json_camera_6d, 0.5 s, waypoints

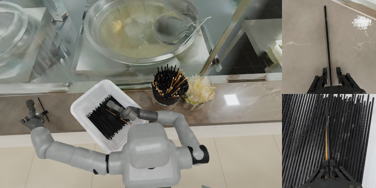R -186 163 1115, -46 15 87, 49 -78 39, 5. L -779 154 1149, -35 -5 94, 81 -52 27, 21. Camera 1112, -2 -45 -89
{"right": {"position": [-0.186, 0.163, 1.115], "rotation": [-0.737, -0.613, -0.286, 0.492, -0.776, 0.395], "gripper": 0.005}, "left": {"position": [-0.779, 0.154, 1.149], "rotation": [-0.473, -0.852, -0.225, 0.808, -0.521, 0.274], "gripper": 0.021}}

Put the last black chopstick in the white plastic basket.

{"right": {"position": [-0.183, 0.159, 1.116], "rotation": [-0.740, -0.606, -0.291, 0.492, -0.783, 0.381], "gripper": 0.000}, "left": {"position": [-0.778, 0.153, 1.149], "rotation": [-0.473, -0.852, -0.224, 0.809, -0.520, 0.274], "gripper": 0.022}}
